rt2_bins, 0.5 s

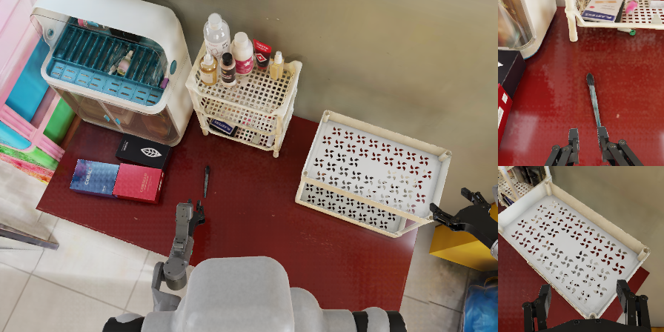R 257 -432 470, 73 32 -60, 39 -92 -1, 72. L 360 170 73, 88 -12 -47, -15 -99 -1, 21. Camera 64 -11 1344, 31 1 -95, -2 -100 -1

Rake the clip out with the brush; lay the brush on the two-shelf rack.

0 128 128 128 128 128 128 0 156 112 100 129 135 181 183
